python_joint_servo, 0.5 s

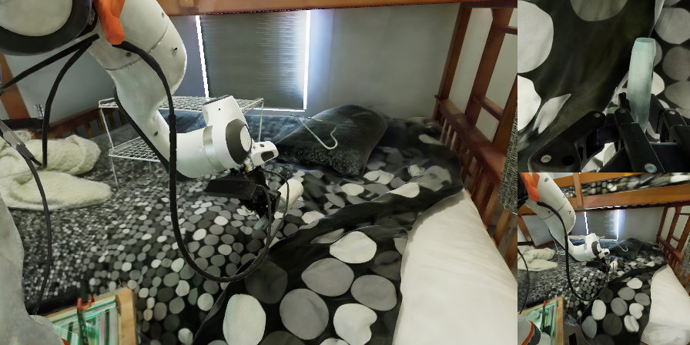R joints 10 10 18 -136 -38 152 25, 488 239 351, 27 -11 -96, -53 81 -24, 23. Camera 235 -350 846, 33 81 -48, 92 -40 -5
arm.servo_j([0.169, 0.169, 0.318, -2.373, -0.660, 2.654, 0.440])
arm.gripper.move(0.023)

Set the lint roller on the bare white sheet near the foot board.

arm.servo_j([0.058, 0.201, 0.257, -2.317, -0.595, 2.687, 0.251])
arm.gripper.move(0.000)
